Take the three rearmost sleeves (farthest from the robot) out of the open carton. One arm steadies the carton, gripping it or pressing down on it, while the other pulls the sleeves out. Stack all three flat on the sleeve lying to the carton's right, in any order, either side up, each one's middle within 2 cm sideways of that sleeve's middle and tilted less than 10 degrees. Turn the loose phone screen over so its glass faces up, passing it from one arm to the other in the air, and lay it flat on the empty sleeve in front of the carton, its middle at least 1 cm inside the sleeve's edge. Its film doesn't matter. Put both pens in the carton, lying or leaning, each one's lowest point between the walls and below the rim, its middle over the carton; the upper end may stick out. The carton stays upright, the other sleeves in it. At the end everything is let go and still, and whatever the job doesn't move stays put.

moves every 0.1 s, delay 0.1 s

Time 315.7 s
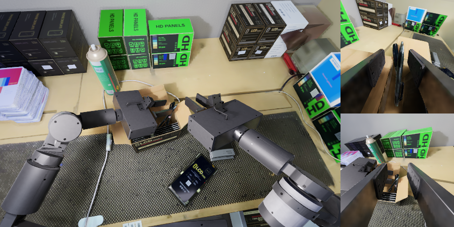C562 R520602315450541576587522545031e611607234 L504628322584537539546487412036e422610228

R500495499 L494493497
R500494499 L493492497
R501494499 L493492497
R500497499 L496495499
R500498500 L497496499
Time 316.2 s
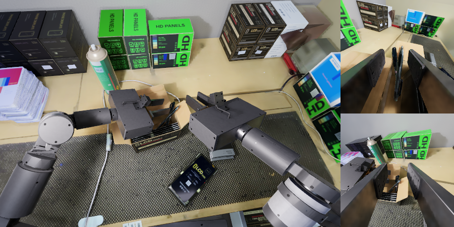C562 R520599315450541576587522545031e610606235 L502624321585537539546488412036e420610227

R501496500 L495494498
R500496499e495502499 L495495498
R500496499e495501499 L495494498
R500494499 L493491498
R500493499 L492491497
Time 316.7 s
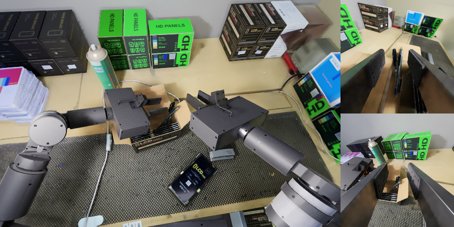C562 R520597314450541576587522545031e609605235 L499621320585537539546488412036e417610227

R501493499 L493491497
R501494499 L493492497
R500494499 L493492497
R500496500 L496495499
hold
